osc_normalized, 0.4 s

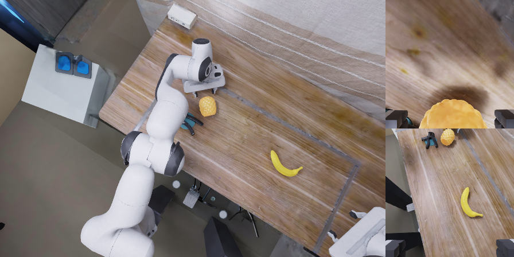R 436 -325 427, 12 35 -93, 94 -35 -1, 78. L 689 297 59, -39 -33 -86, 67 -74 -2, 74. Camera 356 156 1181, 13 9 -99, 51 -86 -1

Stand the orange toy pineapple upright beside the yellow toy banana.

[0.000, 0.000, 0.000, 0.000, 0.000, 0.000, -0.99, -0.050, -0.045, -0.049, -0.002, -0.001, 0.005, -1.00]
